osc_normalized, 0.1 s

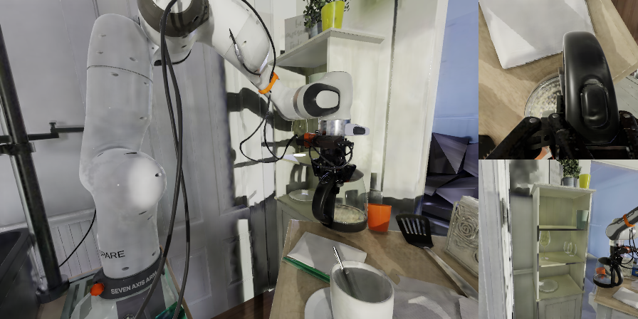R 560 -110 166, -3 2 -100, 3 100 1, 38. Camera 5 -453 391, 52 83 -19, 84 -54 -6

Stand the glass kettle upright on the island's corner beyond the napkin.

[0.001, -0.005, -0.031, 0.004, 0.004, 0.000, 1.00]
